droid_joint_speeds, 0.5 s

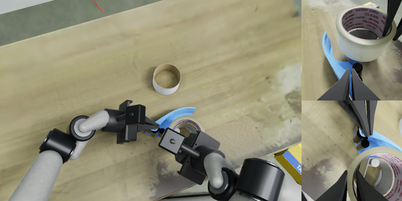R joints -8 24 -54 -136 14 82 6, 337 71 91, 37 40 -84, 85 -51 13, 12. L joints -20 53 -41 -84 27 -26 -68, 402 123 64, -8 -91 -40, -99 10 -4, 3. Camera 252 166 726, 32 -5 -95, -7 -100 4

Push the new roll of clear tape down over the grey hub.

[0.04, 0.08, 0.12, 0.00, 0.07, -0.15, -0.16, 1.00, 0.00, 0.00, 0.00, 0.00, 0.00, 0.00, 0.00, 0.97]
